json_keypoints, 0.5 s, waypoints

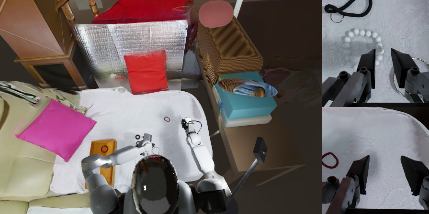R 662 -268 128, 87 0 -50, 0 -100 0, 44. L 505 47 36, 43 -10 -90, -22 -98 1, 23. Camera -90 -20 1433, 57 -3 -82, -10 -99 -3
{"right": {"points": [557.9, -268.2, 187.8, 662.1, -236.4, 128.2, 662.0, -300.3, 128.2]}, "left": {"points": [453.9, 58.6, 143.9, 500.6, 25.5, 36.3, 509.9, 67.6, 36.0]}}

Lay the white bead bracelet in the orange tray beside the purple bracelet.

{"right": {"points": [557.8, -268.2, 187.6, 662.0, -236.3, 128.0, 661.9, -300.4, 128.0]}, "left": {"points": [458.3, 59.5, 124.3, 504.6, 26.5, 16.3, 514.0, 69.7, 16.2]}}
